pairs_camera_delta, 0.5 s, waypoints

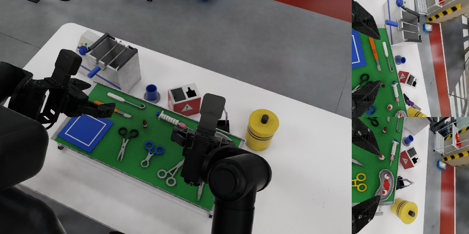R 76 48 972, 13 -14 98, 96 26 -9, 95. L -195 -60 1028, 49 -11 87, 76 54 -36, 95. Camera 1007, 0 -55 -83

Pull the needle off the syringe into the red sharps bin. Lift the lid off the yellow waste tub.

R: position x=+17 y=+27 z=-6 rotation rx=-24.2 ry=-2.0 rz=+2.3 | L: position x=-15 y=+38 z=+0 rotation rx=-27.9 ry=-18.5 rz=+18.0
